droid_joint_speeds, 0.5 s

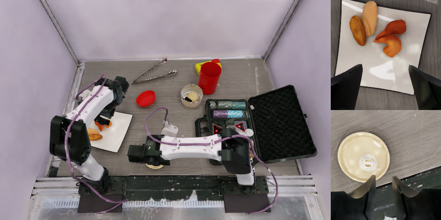R joints 81 112 91 -75 31 104, 108 35 110, 49 -16 -86, -34 -94 -2, 24. L joints -17 94 74 -77 -41 -104, 284 311 146, 10 66 -74, 99 -11 3, 69. Camera -167 5 971, 50 2 -87, 0 -100 -3

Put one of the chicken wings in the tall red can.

[0.00, -0.01, -0.01, 0.01, 0.00, -0.01, 0.73, 0.00, 0.01, 0.00, -0.01, 0.00, 0.00, 0.20]
